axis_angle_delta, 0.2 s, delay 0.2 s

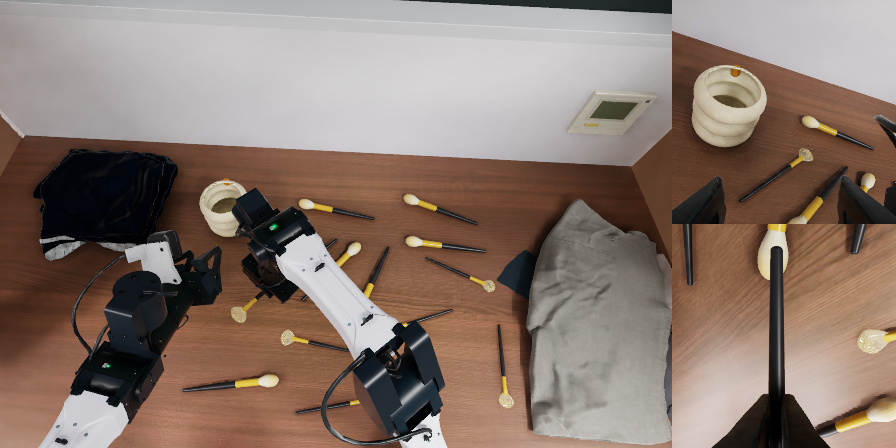R 341 78 128, 0 23 -97, -60 -78 -19, 6. L 355 184 226, 91 -16 -39, 0 -93 38, 54. Camera 65 -45 903, 47 0 -88, 5 -100 2

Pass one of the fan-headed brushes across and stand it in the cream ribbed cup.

right position: 1.1 -1.7 2.1; rotation: 0.10 0.37 -0.92 19.1; gripper: 0.0
left position: -6.1 -1.9 -2.8; rotation: -0.90 -0.18 0.40 16.8; gripper: 6.4
